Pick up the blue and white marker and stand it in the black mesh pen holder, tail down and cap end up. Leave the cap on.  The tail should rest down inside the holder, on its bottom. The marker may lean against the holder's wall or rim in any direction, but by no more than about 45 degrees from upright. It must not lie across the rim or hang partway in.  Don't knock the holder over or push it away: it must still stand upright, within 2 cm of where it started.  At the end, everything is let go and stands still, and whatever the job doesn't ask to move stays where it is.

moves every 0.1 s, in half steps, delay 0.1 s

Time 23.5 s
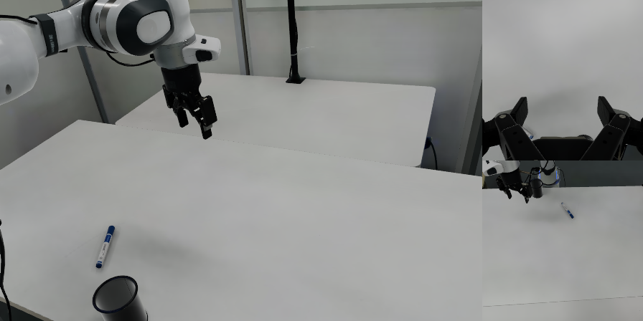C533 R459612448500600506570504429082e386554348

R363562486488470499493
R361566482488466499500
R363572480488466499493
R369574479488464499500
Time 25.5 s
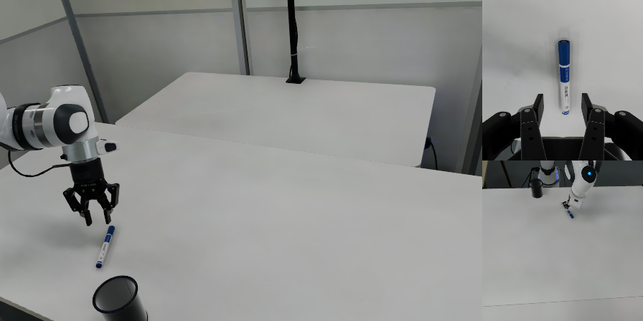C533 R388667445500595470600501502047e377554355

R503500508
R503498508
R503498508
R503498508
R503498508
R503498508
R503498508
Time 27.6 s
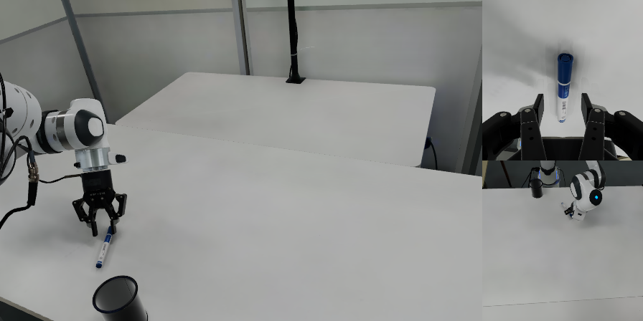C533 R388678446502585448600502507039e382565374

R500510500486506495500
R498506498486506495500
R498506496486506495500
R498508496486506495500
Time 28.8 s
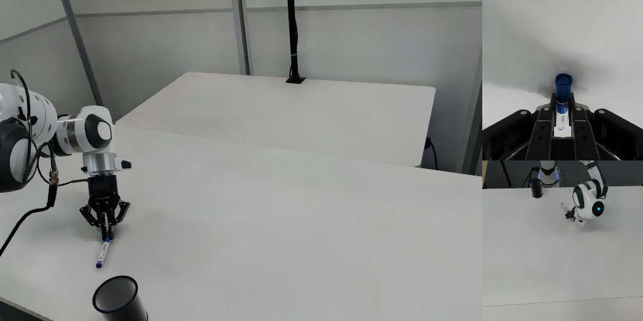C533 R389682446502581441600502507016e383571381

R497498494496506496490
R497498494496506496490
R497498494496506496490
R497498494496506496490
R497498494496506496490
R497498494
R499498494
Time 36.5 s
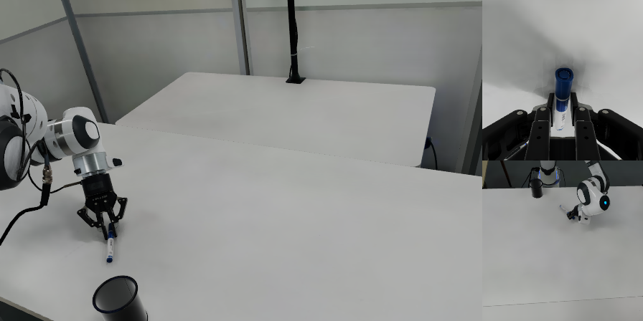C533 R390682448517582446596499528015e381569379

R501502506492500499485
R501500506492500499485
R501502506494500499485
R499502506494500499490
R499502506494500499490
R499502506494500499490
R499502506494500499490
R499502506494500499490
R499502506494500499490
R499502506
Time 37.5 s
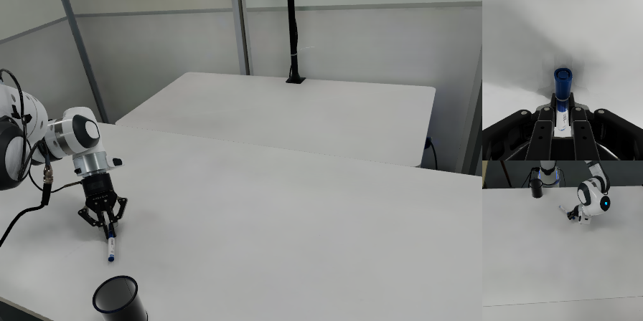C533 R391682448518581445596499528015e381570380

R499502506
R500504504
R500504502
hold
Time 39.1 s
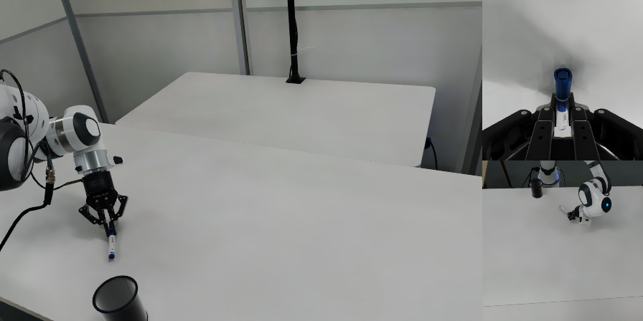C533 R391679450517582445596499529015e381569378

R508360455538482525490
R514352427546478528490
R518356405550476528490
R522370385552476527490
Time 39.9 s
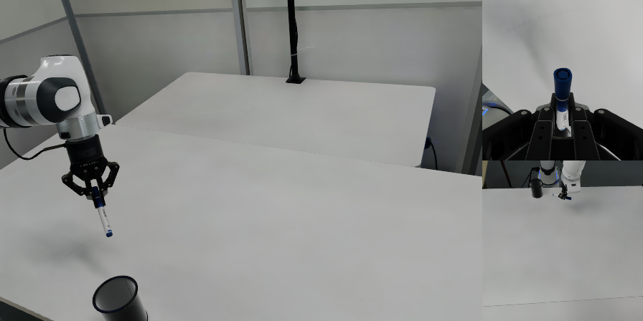C533 R398643435497599484585511551015e370550333

R530436356554476525490
R528450356554478525490
R526458358554478525490
R524472360556478527490
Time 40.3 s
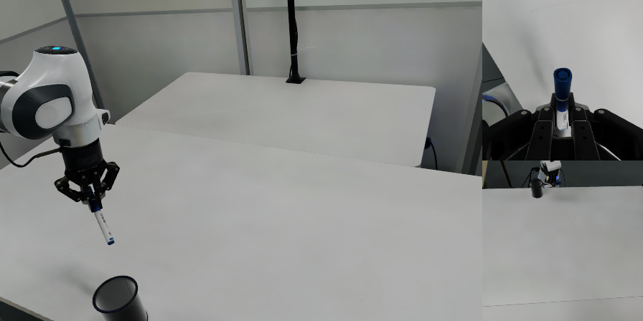C533 R406632416483598505578510562015e363552307

R522480361556476527490
R513492373550478524490
R506498386546478524490
R496504411538482519490
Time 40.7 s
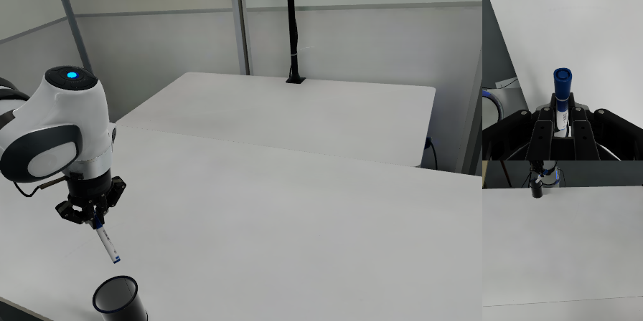C533 R413629398469592525570504571015e359559288

R490508431531484515490
R486510451521490508490
R485510463514494505490
R482508474508496501490
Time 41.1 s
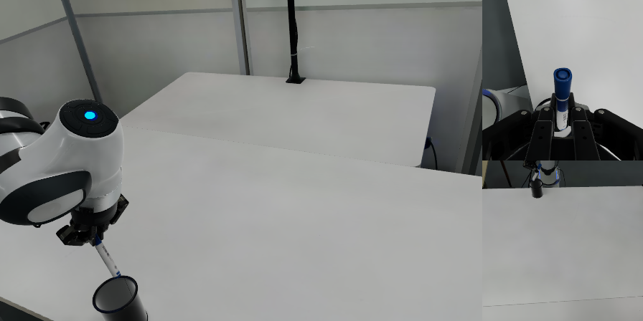C533 R415629389462586533566500575015e357564281

R483508483506496501490
R483508489
R483510489
R483508489
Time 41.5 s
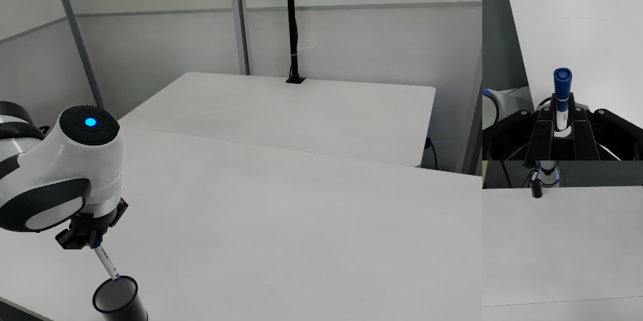C533 R415629389462586534566500576015e357565280

R483508489
R483508489
R483508489
R485508491
R485506491
R488504495
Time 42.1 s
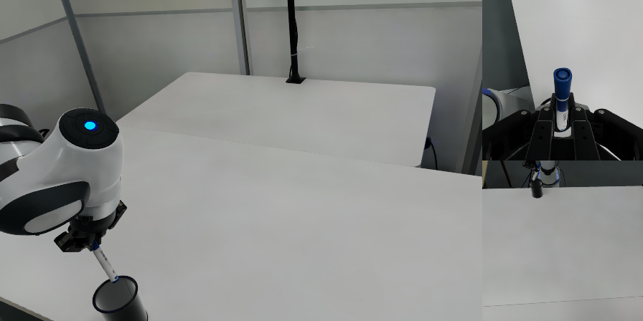C533 R414630388461586534565499576015e356565279

R490500497
R492500499
R494500499
R494502499
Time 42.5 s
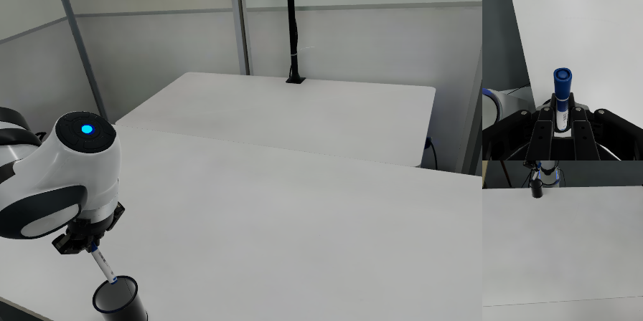C533 R413630387461585534565499576015e355566278

R494502499
R494500499
R496500502
R496500502
R496500502
R496500502
R496500502
R496500502
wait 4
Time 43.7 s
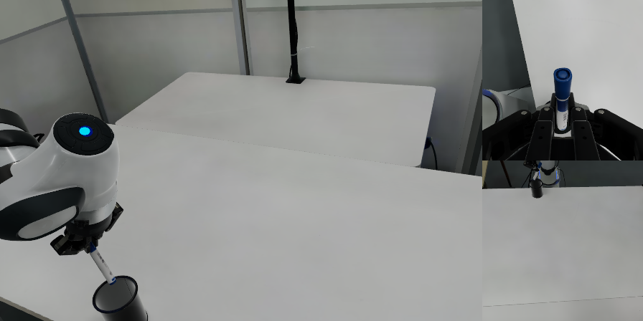C533 R413630387461585535565498576015e354566278

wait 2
R498526504498502500490
R494552505496504500490
R498580504
R506596501
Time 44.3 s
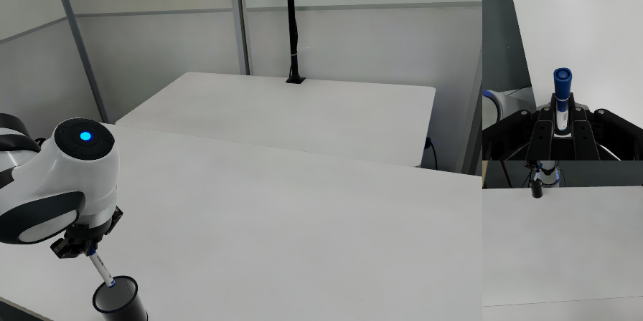C533 R411633387461585534565499576015e354566278

R512594497
R519592494
R521584494
R523576492
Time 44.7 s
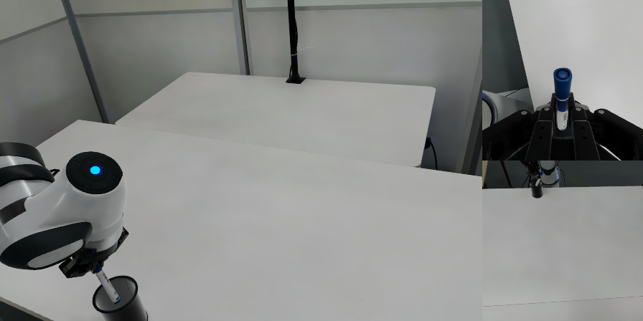C533 R411647387461585535566500575015e354565280

R523566492
R521546494
R519540494
R518536496
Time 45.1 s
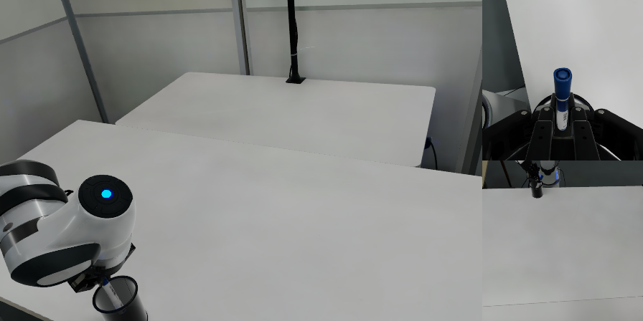C533 R412654387461585535566500575015e356564281

R519536494
R517534493
R517532493
R516532495
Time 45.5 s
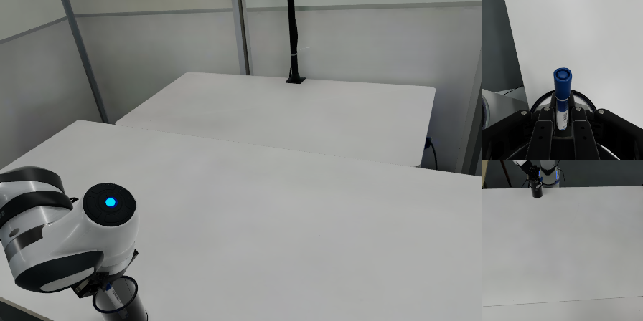C533 R412657386461585535566500575015e357563282

R516532495
R516528495
R514522495
R514516497
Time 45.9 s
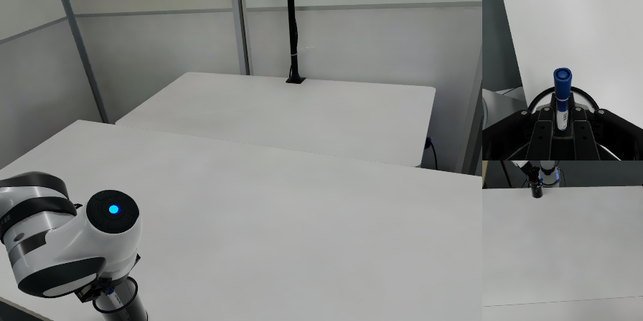C533 R413660386461585535567500575015e358562283

R514512497
R514512497
R514512497
R514512497
R512512497
R512512497
R510510499
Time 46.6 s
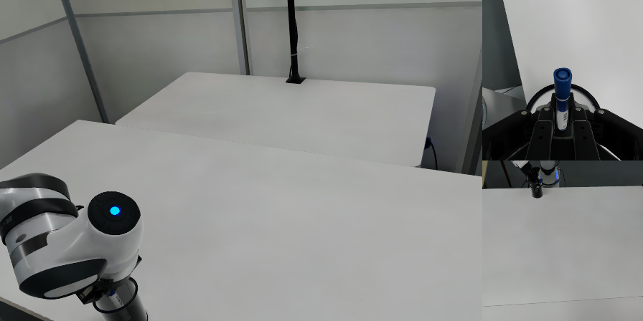C533 R414661386461585535567500575015e358562284

R508508501
R508506501
R506506501
R506506501
R506506501
R506506501
R506506501
R506504503
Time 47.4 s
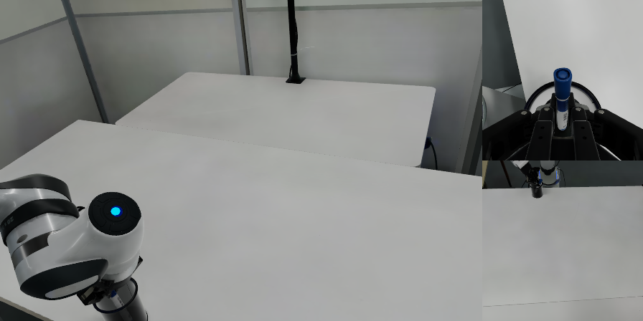C533 R414661385462586535566500575015e358562284

R504502502
hold
hold
hold
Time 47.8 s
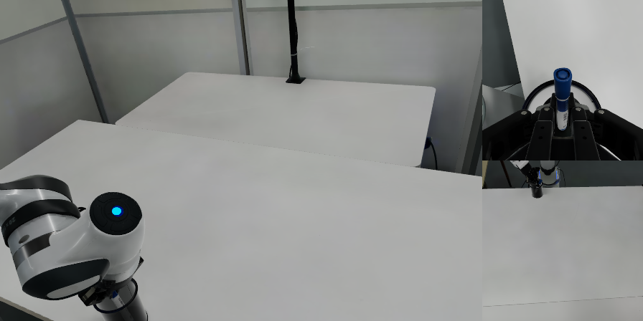C533 R414662386462586534566499575015e359562284

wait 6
R502498500500500500514
R500498500500500500514
R500500500500500502514
R500500500500500502507
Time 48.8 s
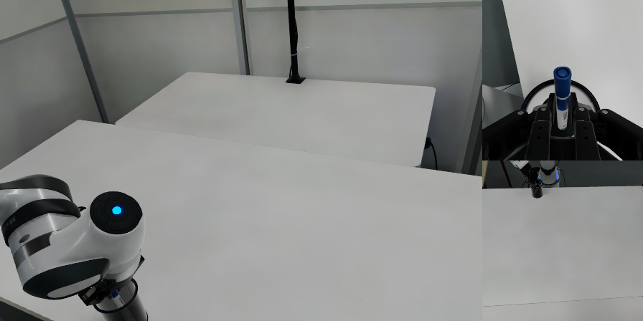C533 R415662386462586534566499575029e359562284

hold
hold
hold
hold
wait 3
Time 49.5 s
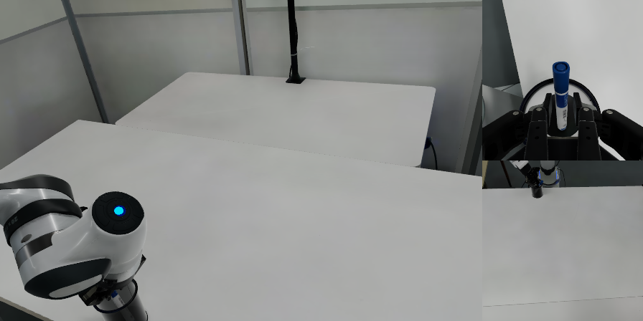C533 R415662386462586534566500575029e360562284

R502482496
R507464493
R513436485500500500513
R518412477500500500513
R518404473498502500525
R519402469498502500514
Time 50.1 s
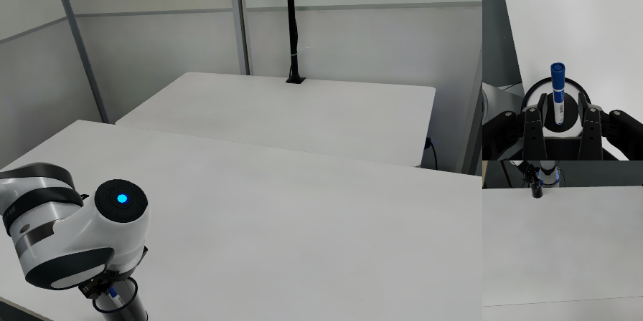C533 R418652385461585534565499576042e359562283

R512420473496504498518
R508436477496504498507
R502462480496504500506
R495480484
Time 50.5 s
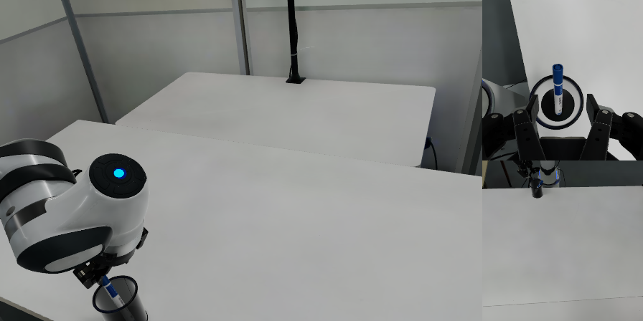C533 R421643383461585535565498576059e357564281

R493490485
R493494487
R493496487496504500500
R495496490
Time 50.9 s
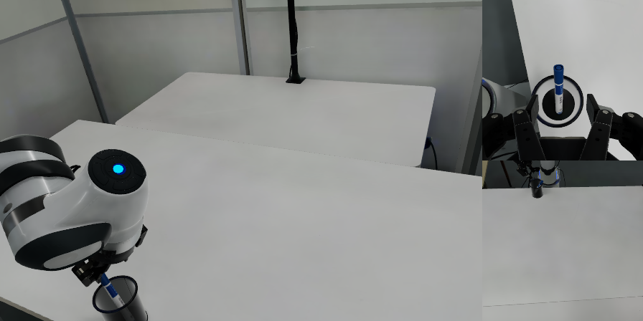C533 R421641382461585535565499576059e357564281

R495496490
R495494490
R495494490
R495494490
R495496490
R495496490
R495496490
R495496490
R495496492
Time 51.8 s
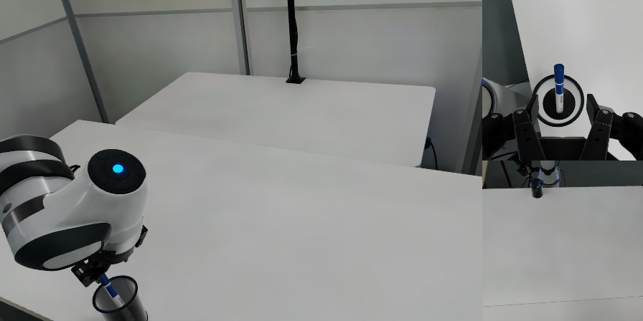C533 R421641382461585535565499576059e357564281

R495496492
R495496492
R495496492
R493496491
R495496494
R494498496
R496500498
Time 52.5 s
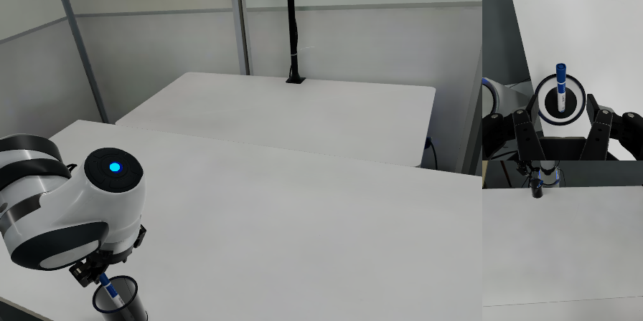C533 R420641381461586534566500575059e356564281

R496502498
R496502498
R496502498
R496502498
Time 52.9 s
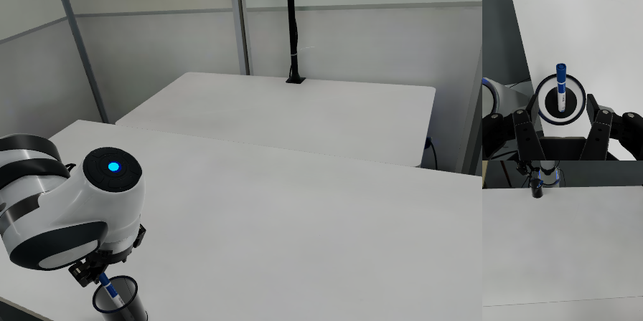C533 R420641381461586534566500575059e356564281

hold
hold
hold
R498504502
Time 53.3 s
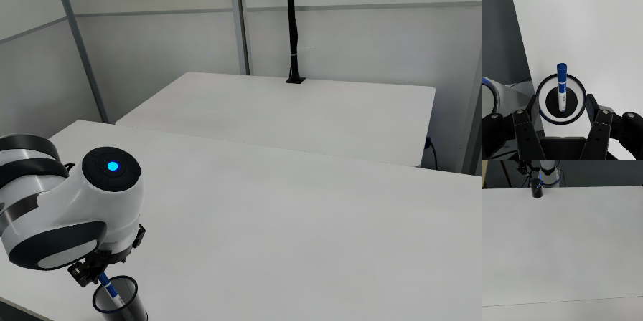C533 R420640381461586534566500575059e355565281

R498504502
hold
hold
hold
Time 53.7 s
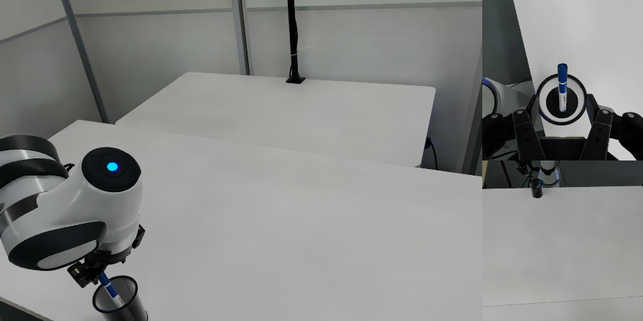C533 R420641381461586534566500575059e355565281

done
